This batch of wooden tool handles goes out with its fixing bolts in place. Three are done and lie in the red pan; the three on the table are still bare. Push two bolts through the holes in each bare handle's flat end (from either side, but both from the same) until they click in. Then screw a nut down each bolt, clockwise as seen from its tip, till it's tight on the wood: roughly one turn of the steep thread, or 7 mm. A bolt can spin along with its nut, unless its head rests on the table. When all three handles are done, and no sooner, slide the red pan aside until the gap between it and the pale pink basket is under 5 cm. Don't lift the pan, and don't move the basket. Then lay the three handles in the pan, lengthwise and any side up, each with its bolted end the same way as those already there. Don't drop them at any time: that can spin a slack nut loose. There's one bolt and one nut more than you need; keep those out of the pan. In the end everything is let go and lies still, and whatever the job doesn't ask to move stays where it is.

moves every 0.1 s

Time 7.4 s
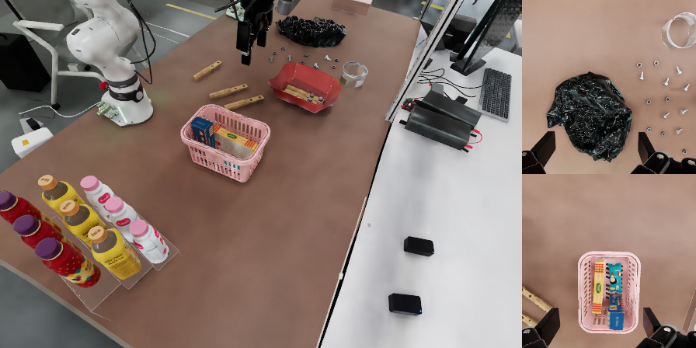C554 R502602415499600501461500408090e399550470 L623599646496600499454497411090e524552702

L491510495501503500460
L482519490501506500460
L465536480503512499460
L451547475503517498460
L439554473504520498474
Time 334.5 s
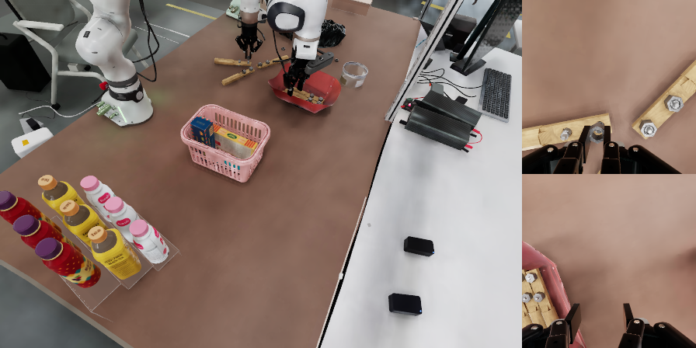C554 R545673475499600500425499433050e432566478 L498703582501600501597499474019e494559671

L500498498
L500498498
L500498498
L500498498
L500498498
L500498498
hold
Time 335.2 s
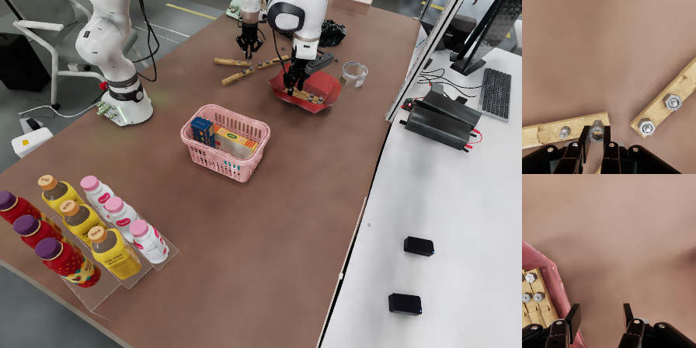C554 R545673475499600500425499433050e432566478 L498703582500600500597500474019e494559671

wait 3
L499502500
L499504499
L499506499
L499508500
L500510500e487505493
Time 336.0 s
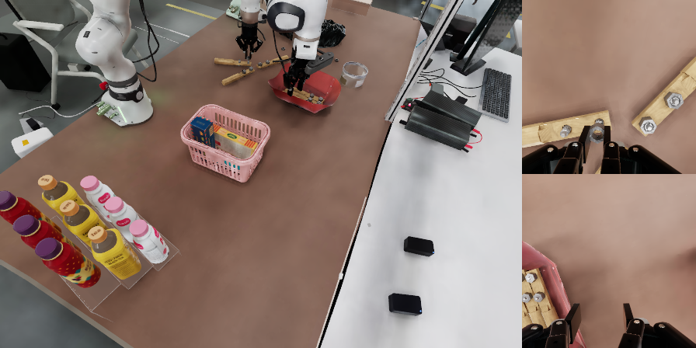C554 R545673475499600500425499433050e432566478 L497703581500600500597500474019e493560671

L500511500e485506493
L500513500
L499513500
L500512502
L501510505501499499490
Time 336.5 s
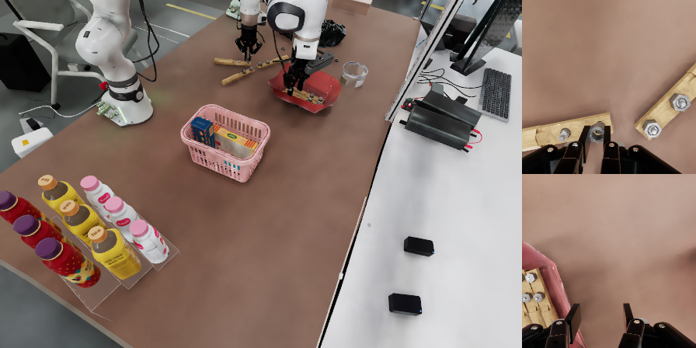C554 R545673475499600500425499433050e432566478 L497706581500600500597500474019e489561670

L501510508502499499490e486504496
L499512511e483505497
L498511510502523498490
L498510508502546498490
L500507505502562499490
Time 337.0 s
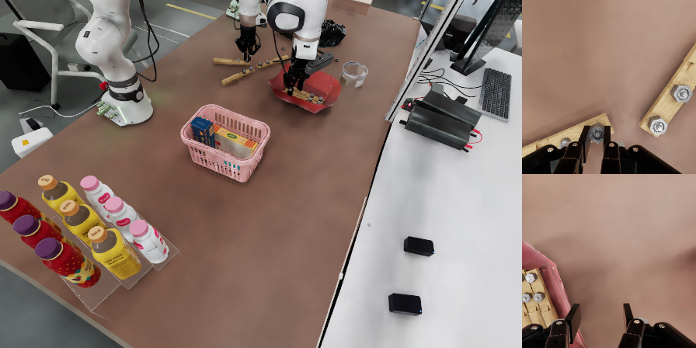C554 R545673475499600500425499433050e432566478 L496707583500600500587500450019e487561669

L503507505502570500490
L503507505502573500490
L503507505502574500490
L503507505502574499490
L503506505502575499490
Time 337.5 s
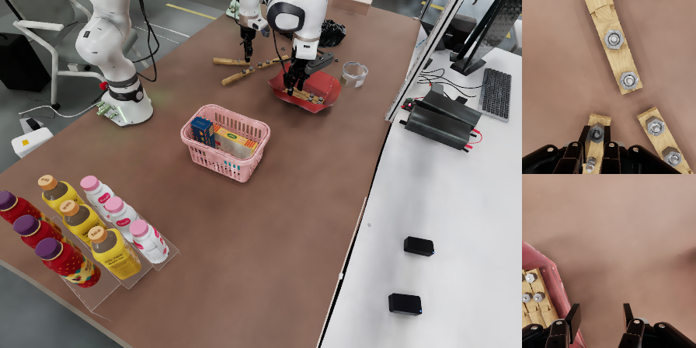C554 R545673475499600500425499433050e432566478 L496707583500600500509500400019e491561669

L503506505502575499490
L503506505502575500490
L503506505502575500490
L503506505502575500490
L502506505502575499490
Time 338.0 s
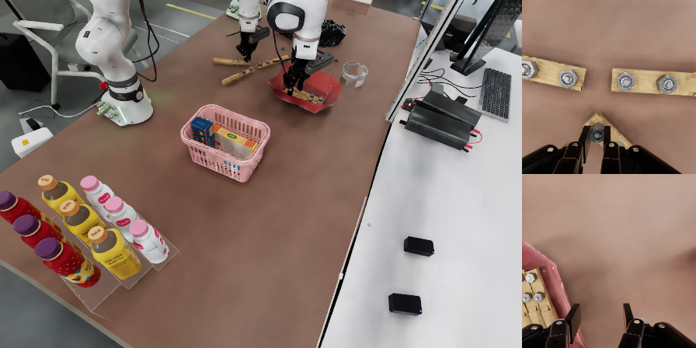C554 R545673475499600500425499433050e432566478 L496708583500600501422500437019e496561669

L502506505502575499490
L502506504502574500490e523503498
L502506504502575500490e524503498
L502506504502575500490
L502505504502575500490
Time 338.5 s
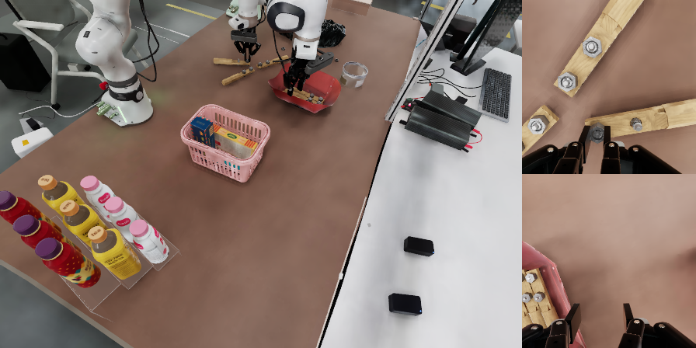C554 R545673475499600500425499433050e432566478 L497708583501600501405500530019e502562669

L501505505502574500490
L501505505502574500490
L501505505502575500490
L501505505502575500490
L501505505502575500490
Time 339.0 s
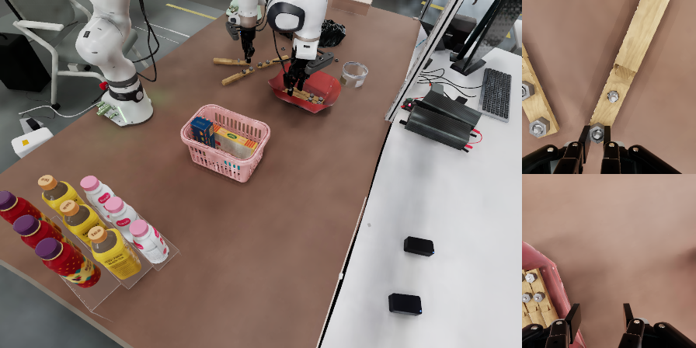C554 R545673475499600500425499433050e432566478 L497708583501600500472500596019e508562669

L501505505502574500490
L501505506503574500490
L501505506503575500490
L501504505503575500490
L501504505503575500490
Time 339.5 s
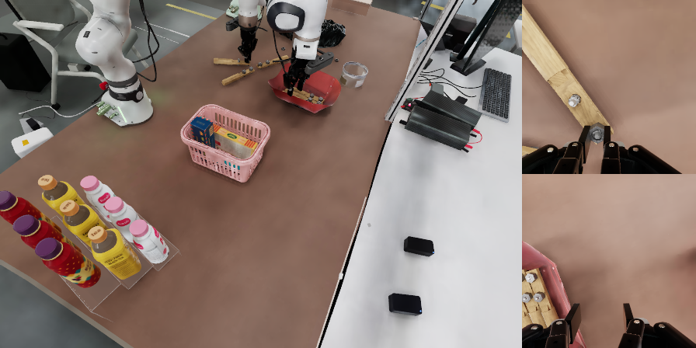C554 R545673475499600500425499433050e432566478 L497708583501600500565499576019e514563669

L501504504503574500490e534511500
L501505504503575500490e537513500
L501505502503575501490
L501505500503575501490
L501505500502552501490
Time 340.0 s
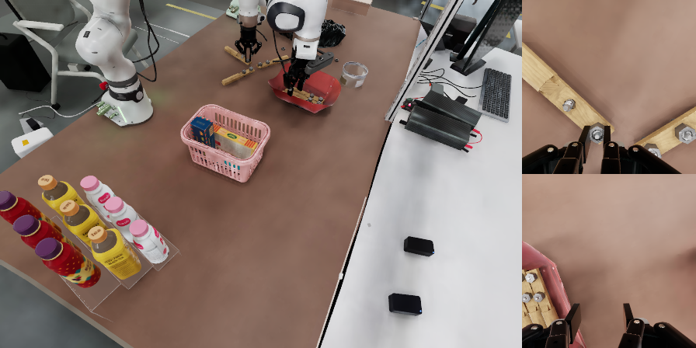C554 R545673475499600500425499433050e432566478 L497708584502600501600498491019e523565670

L500505500502529501490e530515499
L499505501502513501490e522512498
L499505501502507500490
L499505501501504500490
L499505501501503500490
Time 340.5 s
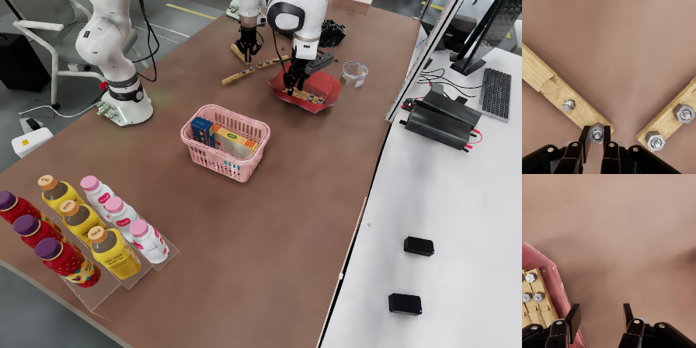C554 R545673475499600500425499433050e432566478 L497708584502600501597498474019e527567670

L499505501
L499505501
L499505501
L499505501
L499505501
L499505501
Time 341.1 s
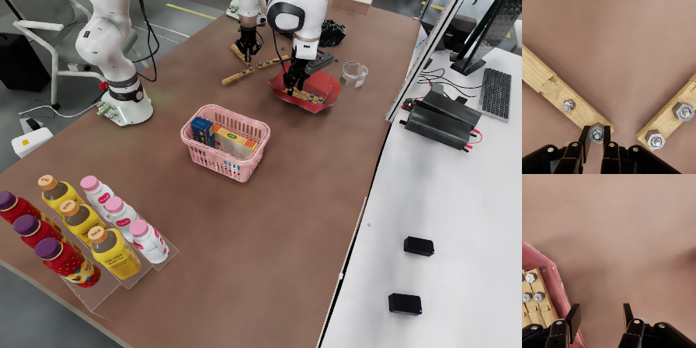C554 R545673475499600500425499433050e432566478 L497708584502600501596498473019e527567670

L499505501
L499505501
L499501501500499502525
L500497501499498503525
L500497501499498503525e519506506
